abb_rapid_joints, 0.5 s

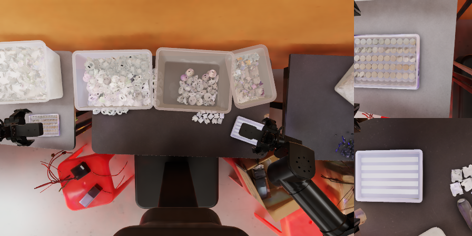R joints 35 -50 19 -124 35 54 56, 175 -340 71, 0 -1 -100, 94 -34 0, 107. L joints 18 73 -25 -66 -15 -14 -42, 208 606 58, 0 0 -100, -100 -4 0, 107. Camera 303 12 950, -7 -1 -100, 0 -100 1
T_ROB_R: MoveAbsJ [35.1,-50.2,19.1,-124.0,35.2,53.6,56.3], vmax, fine, tool0;
T_ROB_R: g_MoveTo 107.4;
T_ROB_L: MoveAbsJ [18.4,72.6,-24.8,-66.0,-14.5,-13.8,-42.1], vmax, fine, tool0;
T_ROB_L: g_MoveTo 107.4;

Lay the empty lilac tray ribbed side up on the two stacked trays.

Stop;
